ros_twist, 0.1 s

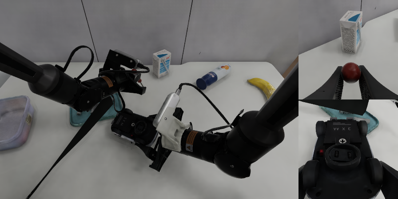R 234 -16 70, 50 72 -48, 87 -44 24, 80. L 424 23 113, 77 -51 -38, -56 -83 0, 19. Camera 3 -15 465, 66 -2 -75, -2 -100 1

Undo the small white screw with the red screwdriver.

right_twist: {linear: {x: 0.000, y: 0.000, z: 0.000}, angular: {x: 0.00, y: 0.00, z: 0.00}}
right_gripper: {position: 0.038}
left_twist: {linear: {x: -0.034, y: 0.018, z: -0.025}, angular: {x: 0.36, y: 0.52, z: -0.01}}
left_gripper: {position: 0.016}
